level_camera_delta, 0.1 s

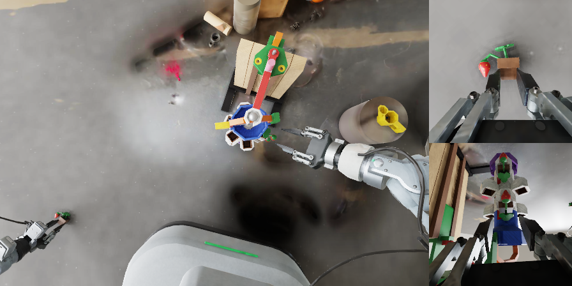R 144 654 57, -69 64 33, -41 3 -91, 40. L -640 947 -241, 21 94 28, 79 0 -61, 22. Camera 967, -5 100 7, 100 5 0

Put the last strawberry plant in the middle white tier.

R499500497492506505501 L502471501499500500478
